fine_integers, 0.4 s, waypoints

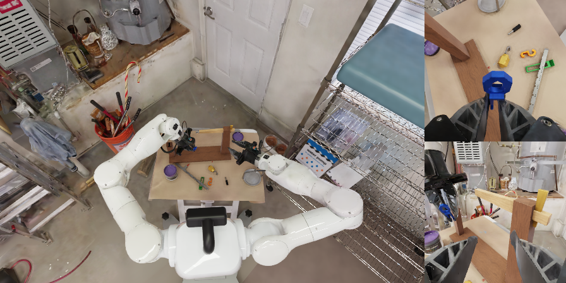R 469 -129 267, 63 71 -31, 75 -66 0, 39. L 484 71 200, 0 -42 -91, -90 39 -18, 12. Camera -99 3 1283, 50 -3 -86, -3 -100 2
46923,-12860,26664,-20171,-9072,-14603,3931,48448,7068,20007,15269,-24250,5344,1237

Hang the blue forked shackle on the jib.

46918,-12857,26657,-20160,-9059,-14607,3978,51703,8218,21408,16988,-20755,6406,0
